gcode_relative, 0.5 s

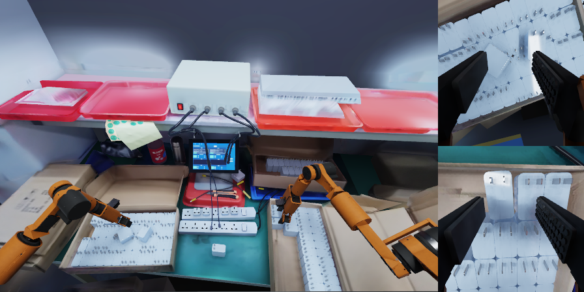R 532 -275 86, 6 9 -99, 99 -11 5, 51. L 443 369 208, 24 -10 -97, -35 -94 1, 46. Base. Camera 53 0 961, 73 0 -68, 0 -100 0

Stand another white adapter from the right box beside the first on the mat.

T1 G91 G1 X-0.2 Y3.5 Z-1.6 A0.0 B-0.7 C2.5 S30.7
T2 G91 G1 X0.0 Y0.0 Z0.0 A0.0 B0.0 C0.0 S48.4
